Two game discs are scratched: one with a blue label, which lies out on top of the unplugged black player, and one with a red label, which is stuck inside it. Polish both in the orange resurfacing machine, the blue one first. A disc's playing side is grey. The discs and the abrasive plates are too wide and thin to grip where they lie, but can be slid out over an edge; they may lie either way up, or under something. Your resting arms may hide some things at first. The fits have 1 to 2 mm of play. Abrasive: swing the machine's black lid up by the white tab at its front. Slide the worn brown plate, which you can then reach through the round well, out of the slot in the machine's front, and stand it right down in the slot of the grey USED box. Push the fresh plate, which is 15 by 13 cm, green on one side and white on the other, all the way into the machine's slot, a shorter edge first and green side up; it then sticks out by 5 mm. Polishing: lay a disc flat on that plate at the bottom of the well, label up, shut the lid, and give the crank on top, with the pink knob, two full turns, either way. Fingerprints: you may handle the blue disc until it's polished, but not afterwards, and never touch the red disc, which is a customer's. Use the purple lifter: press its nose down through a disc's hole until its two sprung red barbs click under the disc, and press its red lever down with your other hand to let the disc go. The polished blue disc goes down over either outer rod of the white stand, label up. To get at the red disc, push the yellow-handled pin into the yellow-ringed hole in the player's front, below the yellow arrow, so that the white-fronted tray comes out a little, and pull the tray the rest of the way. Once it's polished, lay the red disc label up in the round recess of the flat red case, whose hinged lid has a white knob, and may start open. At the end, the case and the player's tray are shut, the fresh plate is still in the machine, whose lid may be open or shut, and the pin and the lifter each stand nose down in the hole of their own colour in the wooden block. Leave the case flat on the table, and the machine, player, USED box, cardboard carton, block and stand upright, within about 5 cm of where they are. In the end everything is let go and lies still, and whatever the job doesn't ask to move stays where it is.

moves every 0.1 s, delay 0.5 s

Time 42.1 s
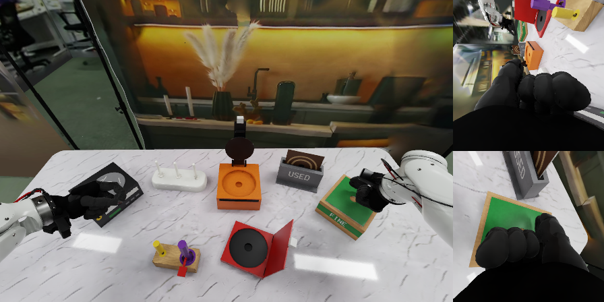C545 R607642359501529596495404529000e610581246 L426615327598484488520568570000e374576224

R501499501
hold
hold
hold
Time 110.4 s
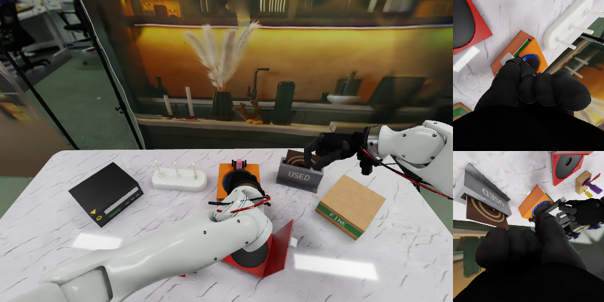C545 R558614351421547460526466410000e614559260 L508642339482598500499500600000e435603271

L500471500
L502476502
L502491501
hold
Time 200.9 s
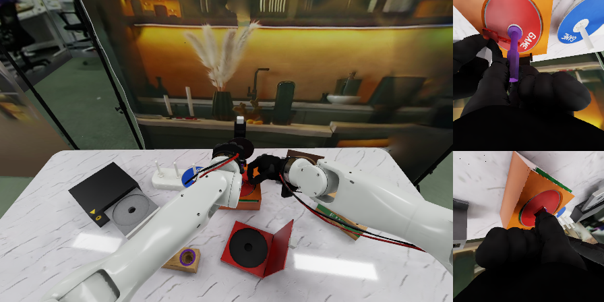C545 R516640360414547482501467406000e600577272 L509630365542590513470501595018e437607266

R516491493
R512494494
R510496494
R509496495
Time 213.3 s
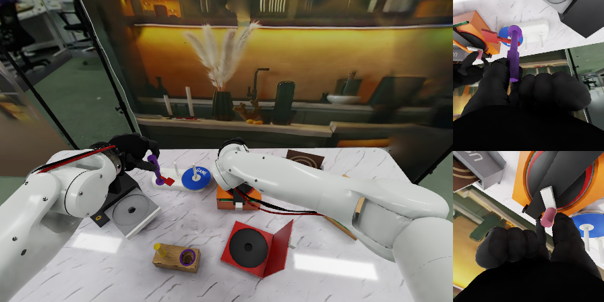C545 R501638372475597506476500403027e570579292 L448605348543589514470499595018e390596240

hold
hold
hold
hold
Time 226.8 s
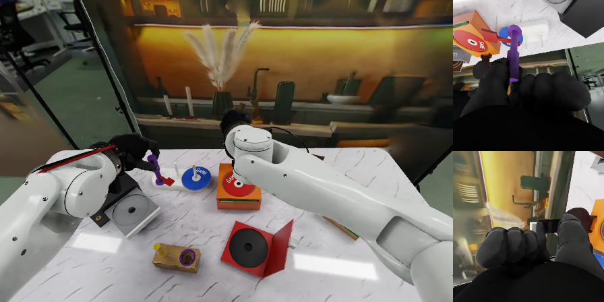C545 R515602380542579545545525414041e578585285 L448605348543589514470499595018e390596240

R500501492
R500501492
R500501492
R501501492
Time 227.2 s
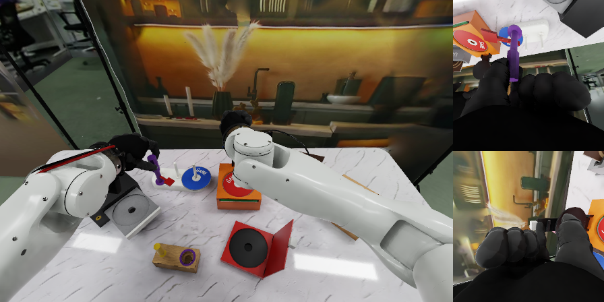C545 R515601376541579545545525414041e579585284 L448605348543589514470499595018e390596240

R501501495
R500501498
R501501500
R501501500
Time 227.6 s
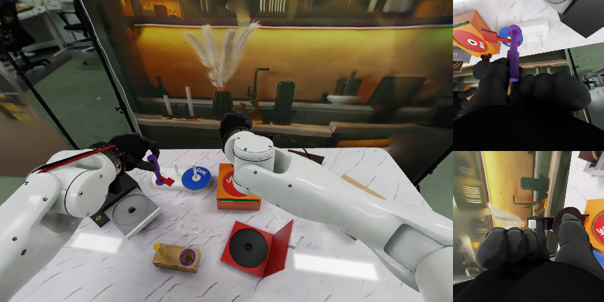C545 R515601373541579545545525414041e580586283 L448605348543589514470499595018e390596240

R499509487500498501500
R498516474500497502500
R496521468499496502500
R496520468499496501500 L515503504500505500490
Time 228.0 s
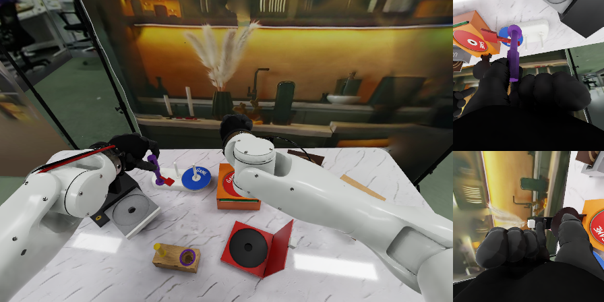C545 R515601372541579545545525414041e582587281 L448605348543589514470499595018e390596240

R497519469499496501500 L529506507500510500490
R497519469498496502500 L535507509500512500490
R498513480 L523505507500508500490
R498513480499498501500 L523505507500507499490
R497515475500497502500 L530506509500510499490
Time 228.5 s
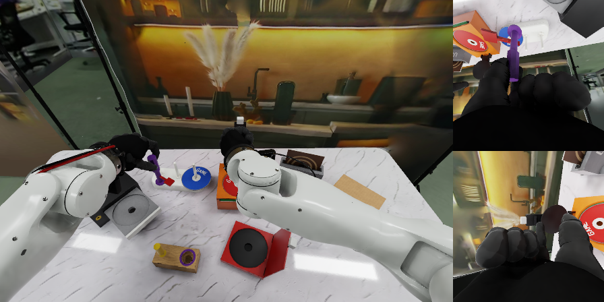C545 R514607361537580548549527417041e585589276 L449605348543590513473499596018e391597242

R496520468499496502500 L535507509499512499490
R498514478 L523504507500507500490
R498514479499497501500 L523504507500507500490
R497514475500497501500 L530506509500511500490
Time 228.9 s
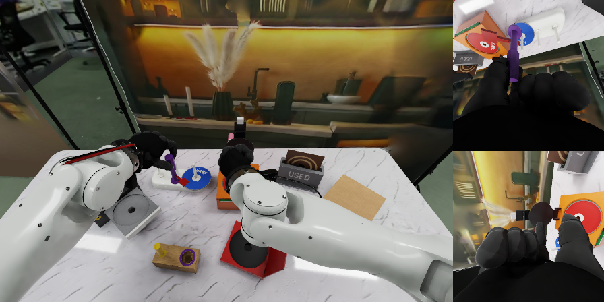C545 R513613352533581548551528419041e589590271 L460608351544590507486499599018e394598248

R497520468498496501500 L535508510500512499490
R498514478498497501500 L523505507500507499490
R498514479499498501500 L523505507499507499490
R497514475500497502500 L530506509499510500490
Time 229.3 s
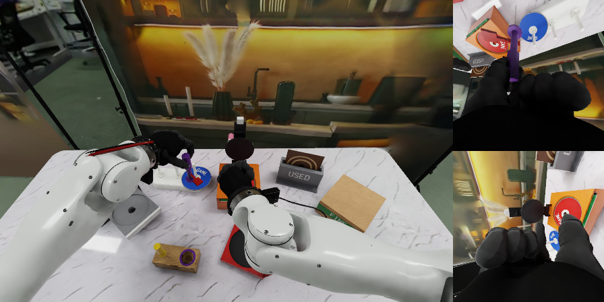C545 R512618343530581550554529421041e593592265 L472610354545590501499500600018e399600254

R497520468498496502500 L535507510500512500490
R498514478498498501500 L523504507500508499490
R498514478498498501500 L523505507499507499490
R497515474500497502500 L530507509500510500490
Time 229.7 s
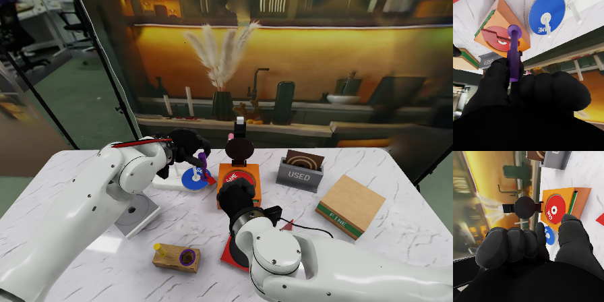C545 R511623333526582551556530423041e595592261 L483613358545589494513500599018e405600261

R497521468499496501500 L536507509500512500490
R498515478498497500500 L522504507500507500490
R498514478498497501490 L515506505500504499490
R498515473499497502490 L516510505500505499490
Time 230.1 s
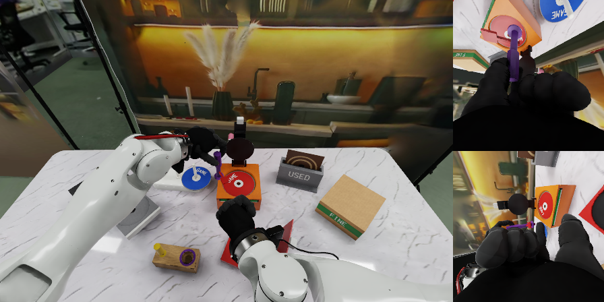C545 R510629324522583551558531425041e598593256 L493616361544589488526501596018e412599268

R498521467498496501500 L518513504499506500490
R497522467499496501484 L511514503499504500490
R498522467499496501484 L504515502
R498520469498497501500 L500515501
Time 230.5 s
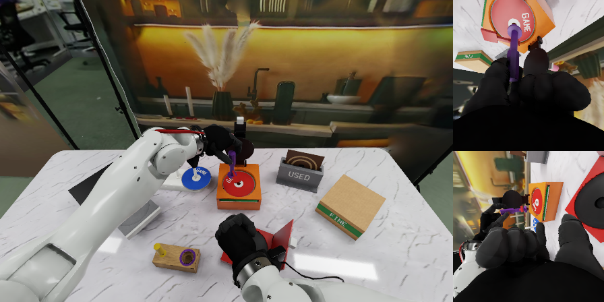C545 R509634314518583552561532428039e599593251 L504618364543589483538500593018e418597274

R499514480 L501510499
R499511484498498501484 L501505499
R499509485499498501484 L502501499
R500510484500498500500e501501489
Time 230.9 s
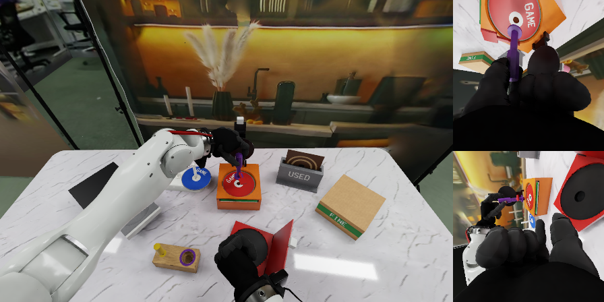C545 R507641302513584553564533431016e600593247 L508623365542588480543500590018e421597277

R500509487e500502490
R500508490499499500500
R500505493
R499505492
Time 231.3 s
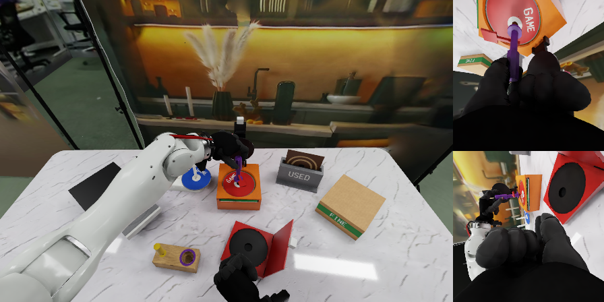C545 R507646294510585552566533432000e600594243 L508626365542588479543501590018e422597276

R499505492499499501500
R499505492
R500504494
R501503496
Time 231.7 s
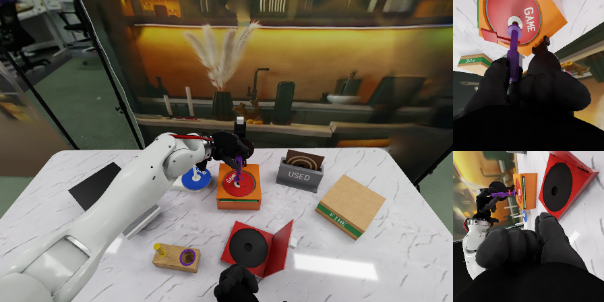C545 R506648290509585552567533434000e601594241 L508626365542588479543501590018e422597276

R501502498
hold
hold
hold
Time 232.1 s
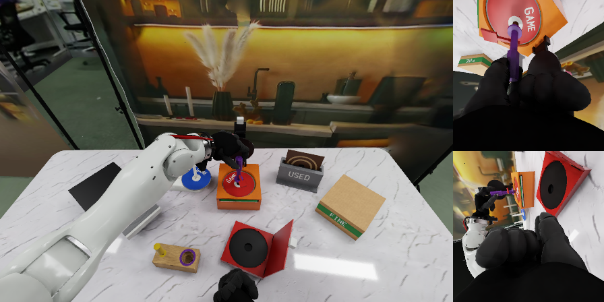C545 R506650288508585552567534434000e601594240 L508626365542588479543501590018e422597276

hold
L500502500501499501490
L501503501
L501504500
L500506500
L499508500
L500506499
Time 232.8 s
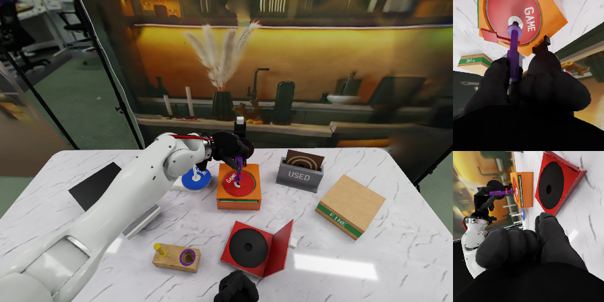C545 R506650287508585551567533434000e601595240 L508626365541589480542500591018e422597276

L500502500
hold
hold
hold
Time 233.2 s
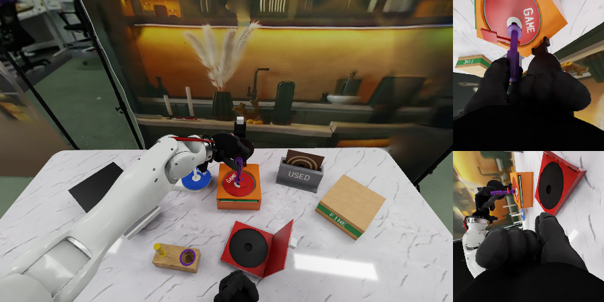C545 R506650287508585551567533434000e601595240 L509628365541589481542500591018e422597276

hold
L500500500
hold
L500503500
L500506500
L500508499
L500508499
L500508499
L500508499
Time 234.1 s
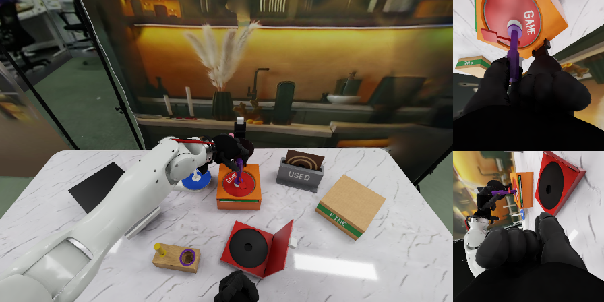C545 R506650287508585551567533434000e601595240 L509629365542589481542500591018e422598276

L500506499
L500503499
L499502499
L499502499
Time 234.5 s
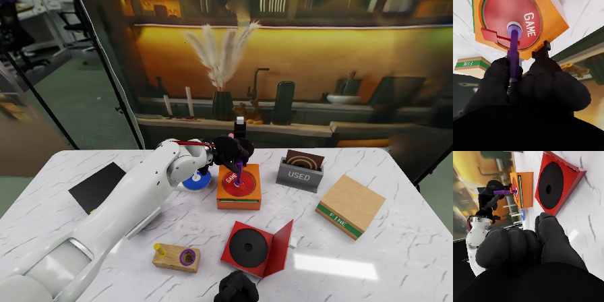C545 R506650287508585551567533434000e601595240 L509631365542589481542500591018e423598276

L499499499
L500496499
L500493500
L499490501
